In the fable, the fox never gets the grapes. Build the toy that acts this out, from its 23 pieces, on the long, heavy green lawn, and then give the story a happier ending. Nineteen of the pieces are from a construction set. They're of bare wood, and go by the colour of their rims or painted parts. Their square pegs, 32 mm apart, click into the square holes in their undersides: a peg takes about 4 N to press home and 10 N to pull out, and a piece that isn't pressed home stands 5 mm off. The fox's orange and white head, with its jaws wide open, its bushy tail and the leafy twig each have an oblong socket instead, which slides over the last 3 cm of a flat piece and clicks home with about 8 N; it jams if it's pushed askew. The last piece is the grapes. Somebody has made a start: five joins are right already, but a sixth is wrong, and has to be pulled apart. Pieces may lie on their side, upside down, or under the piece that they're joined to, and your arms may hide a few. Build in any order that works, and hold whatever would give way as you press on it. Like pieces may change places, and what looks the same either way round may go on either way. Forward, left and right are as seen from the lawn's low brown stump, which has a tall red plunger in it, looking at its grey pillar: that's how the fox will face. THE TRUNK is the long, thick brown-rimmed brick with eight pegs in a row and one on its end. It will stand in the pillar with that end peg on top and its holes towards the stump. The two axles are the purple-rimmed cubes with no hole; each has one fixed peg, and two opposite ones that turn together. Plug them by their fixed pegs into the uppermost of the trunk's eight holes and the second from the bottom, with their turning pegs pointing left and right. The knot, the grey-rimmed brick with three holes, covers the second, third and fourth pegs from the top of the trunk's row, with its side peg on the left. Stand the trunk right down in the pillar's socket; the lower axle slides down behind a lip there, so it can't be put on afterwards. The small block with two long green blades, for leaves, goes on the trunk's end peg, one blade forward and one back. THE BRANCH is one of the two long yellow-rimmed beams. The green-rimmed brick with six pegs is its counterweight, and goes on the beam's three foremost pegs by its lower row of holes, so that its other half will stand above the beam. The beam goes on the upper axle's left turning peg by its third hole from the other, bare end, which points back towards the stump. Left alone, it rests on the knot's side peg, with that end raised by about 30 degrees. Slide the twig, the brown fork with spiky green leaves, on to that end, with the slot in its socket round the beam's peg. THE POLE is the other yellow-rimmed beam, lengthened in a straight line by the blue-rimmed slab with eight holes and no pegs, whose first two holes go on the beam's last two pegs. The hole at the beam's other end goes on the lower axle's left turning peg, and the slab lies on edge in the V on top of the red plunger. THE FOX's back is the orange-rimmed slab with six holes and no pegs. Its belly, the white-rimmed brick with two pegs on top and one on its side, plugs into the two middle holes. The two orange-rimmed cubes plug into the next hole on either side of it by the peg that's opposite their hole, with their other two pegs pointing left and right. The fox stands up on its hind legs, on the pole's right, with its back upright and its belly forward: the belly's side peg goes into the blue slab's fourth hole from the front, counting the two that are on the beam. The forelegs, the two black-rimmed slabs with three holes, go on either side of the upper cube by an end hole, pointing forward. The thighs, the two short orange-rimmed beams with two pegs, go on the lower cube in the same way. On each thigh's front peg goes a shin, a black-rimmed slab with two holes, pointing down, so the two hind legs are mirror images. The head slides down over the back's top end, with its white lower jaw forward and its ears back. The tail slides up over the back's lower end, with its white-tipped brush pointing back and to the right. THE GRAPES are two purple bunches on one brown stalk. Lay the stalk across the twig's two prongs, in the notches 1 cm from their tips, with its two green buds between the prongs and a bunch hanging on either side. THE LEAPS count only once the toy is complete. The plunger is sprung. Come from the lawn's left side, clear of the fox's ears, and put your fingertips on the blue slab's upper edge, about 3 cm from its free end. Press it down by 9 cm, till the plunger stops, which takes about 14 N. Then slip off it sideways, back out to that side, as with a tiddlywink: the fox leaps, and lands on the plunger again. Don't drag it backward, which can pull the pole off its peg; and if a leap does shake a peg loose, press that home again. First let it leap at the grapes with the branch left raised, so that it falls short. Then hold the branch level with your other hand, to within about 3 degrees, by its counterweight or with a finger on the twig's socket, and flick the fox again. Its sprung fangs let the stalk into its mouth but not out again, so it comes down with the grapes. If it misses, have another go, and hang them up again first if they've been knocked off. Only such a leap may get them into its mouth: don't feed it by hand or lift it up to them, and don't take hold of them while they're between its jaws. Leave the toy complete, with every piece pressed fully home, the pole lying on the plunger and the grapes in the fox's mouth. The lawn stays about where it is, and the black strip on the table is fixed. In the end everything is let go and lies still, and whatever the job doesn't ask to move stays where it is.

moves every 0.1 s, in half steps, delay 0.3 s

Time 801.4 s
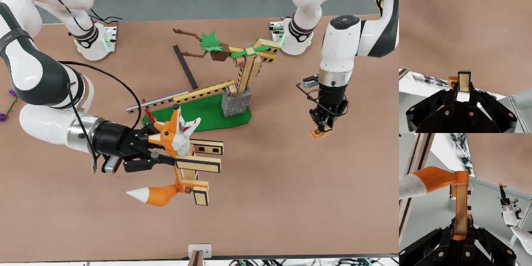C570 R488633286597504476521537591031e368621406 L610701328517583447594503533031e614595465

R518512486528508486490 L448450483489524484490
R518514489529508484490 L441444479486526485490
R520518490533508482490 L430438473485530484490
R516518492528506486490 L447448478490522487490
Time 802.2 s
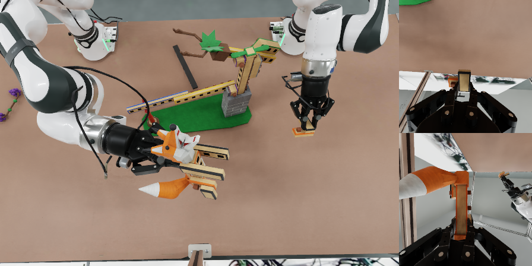C570 R491635285596497471529510595031e369623404 L590690324508575434600497508031e611595468

R519528502528504489490 L442450474487522488490e507500490
R516530502531504486490 L437446471487524488490e509500484
R520534503533506482490 L425440467486528489490
R516530502527504488490 L441454469489520494490
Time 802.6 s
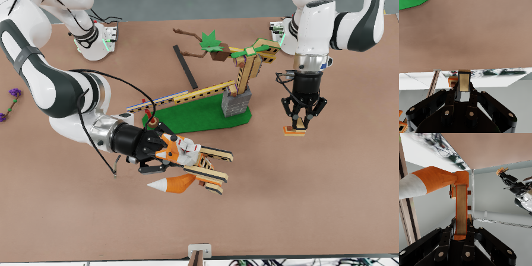C570 R493639285595495469531498595031e370624403 L581685323503571430600493497031e611595468

R518532503528504486490 L438456466489522494490
R515534504531504486490 L433458463489526492490
R518538506535504483490 L420452460487530490490
R514530505527504488490 L435462464490524493490
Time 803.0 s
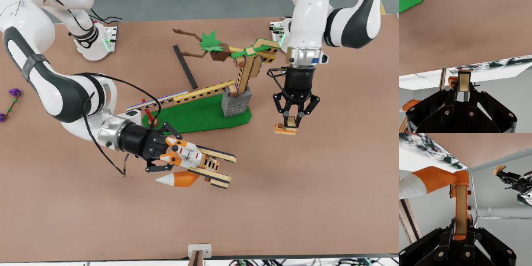C570 R496643287594492466532483593031e370625402 L571677321497566425598486484031e611595468

R514532505528504486490 L431458461490526493490
R514534505529504484490 L427454461489528492490
R517540508532504484490 L415448459484532491490
R512534507525502486490 L433460463488524493490
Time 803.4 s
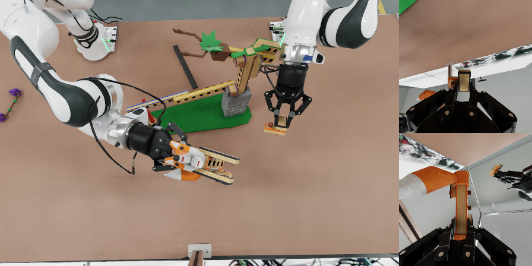C570 R499647288593490464532469589031e370627401 L561672319490562422595482474031e611595466

R514536508525502486490 L430458460488524493490
R512536507525502486490 L432456457488524496490
R514536508527504488490 L432454457488524496490
R511534508524502488490 L439456457488522496490
